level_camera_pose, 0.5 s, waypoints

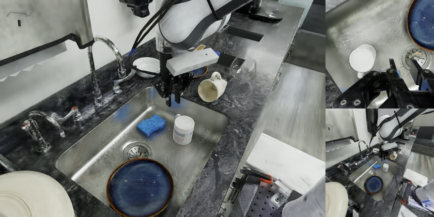R 55 418 527, 9 99 -7, -87 4 -49, 28. Camera 554, 3 65 76, 100 -5 0
R514605382509599493413504451028

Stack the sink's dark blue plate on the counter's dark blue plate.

R509646374477587457446452431028
